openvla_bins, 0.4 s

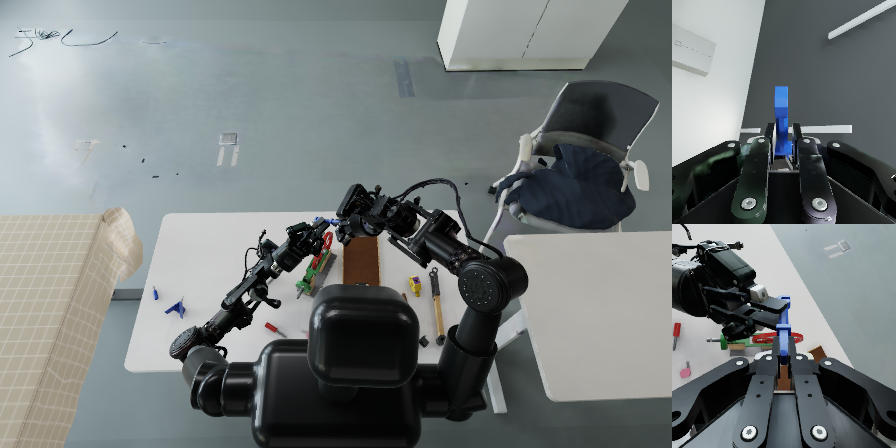R 8 -1 1031, -48 4 88, 46 -84 29, 8. L -37 -1 1065, 72 -68 -11, -59 -53 -60, 19. Camera 1267, 2 -54 -84

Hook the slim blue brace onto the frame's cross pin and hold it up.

128 128 128 128 128 128 0 132 124 128 128 128 128 54
